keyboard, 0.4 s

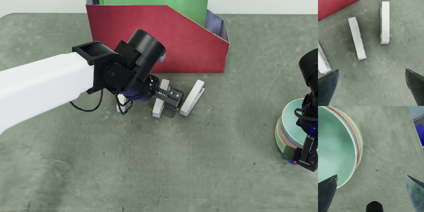R 290 542 328, 6 99 11, -49 13 -86, 86. L -14 533 448, 27 84 47, 86 0 -50, 87. Camera 691, 0 78 62, 100 0 0

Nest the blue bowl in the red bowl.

R> a28 r12 s15
